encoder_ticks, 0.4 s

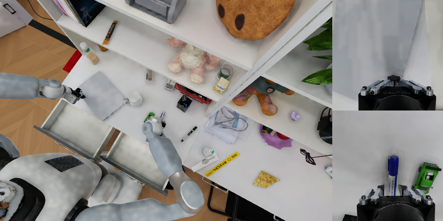R joints 0 40 -66 102 -59 29 -52, 488 -175 19, 34 5 -94, -15 99 0, 33. L joints 130 27 -51 -113 -24 27 24, 377 343 31, 21 0 -98, -97 8 -21, 0. Camera 317 -306 1167, 21 11 -97, 49 -87 0
2044,2509,1294,3207,1376,2375,1459,33,3530,2353,1468,768,1777,2354,2320,0

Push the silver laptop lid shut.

2043,2511,1293,3206,1375,2375,1460,34,3528,2356,1473,768,1775,2353,2318,0
